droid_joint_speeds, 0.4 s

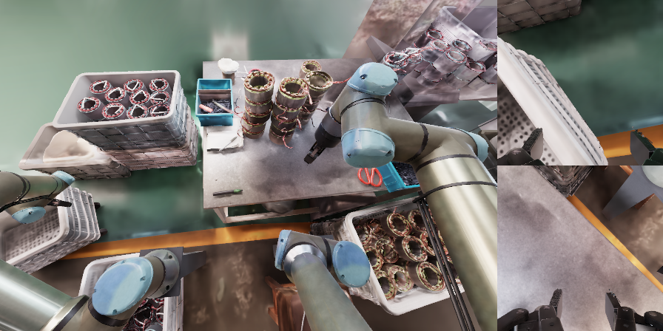R joints 75 -114 122 -99 -90 -60, 341 -266 984, 0 -1 -100, -71 70 -1, 48. L joints 142 -23 79 -155 -90 244, 346 984 509, 9 11 -99, -18 -98 -13, 87. Camera 73 7 1496, 42 -8 -90, -7 -100 5

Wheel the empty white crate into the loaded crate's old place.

[0.00, 0.00, 0.00, 0.00, 0.00, 0.00, 0.45, 0.02, 0.24, -0.70, 0.35, -0.01, 0.90, 0.00]
